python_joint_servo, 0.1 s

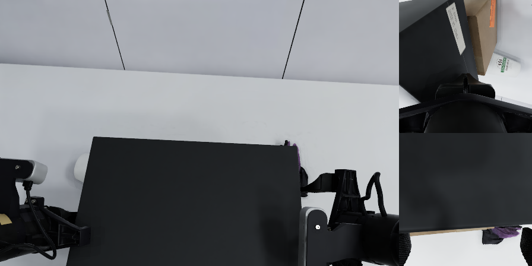R joints 39 57 -43 4 45 -56, 194 -131 227, 36 43 -83, 92 -4 38, 100. L joints -5 49 -35 -32 54 17, 195 201 230, 43 -45 -78, 22 89 -39, 0. Camera 2 18 815, 51 2 -86, 3 -100 0
right.servo_j([0.683, 0.990, -0.754, 0.068, 0.783, -0.985])
right.gripper.move(0.100)
left.servo_j([-0.085, 0.852, -0.609, -0.559, 0.936, 0.294])
left.gripper.move(0.000)

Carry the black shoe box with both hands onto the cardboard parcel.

right.servo_j([0.683, 0.990, -0.753, 0.068, 0.780, -0.985])
left.servo_j([-0.094, 0.849, -0.605, -0.543, 0.926, 0.272])
